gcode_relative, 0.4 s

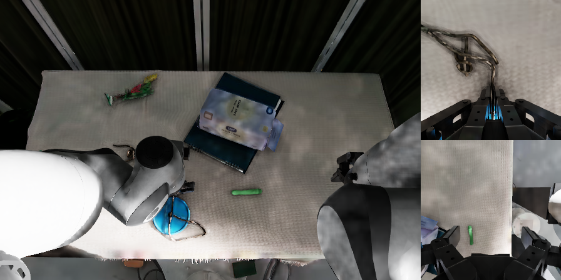R 319 -244 296, -3 -3 -100, -100 -3 3, 85. L 377 112 21, 0 -1 -100, -2 -100 1, 5. Camera 202 7 857, 38 1 -93, 7 -100 1

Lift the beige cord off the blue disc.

T2 G91 G1 X0.9 Y6.0 Z54.8 A0.0 B0.0 C0.2 S0.0
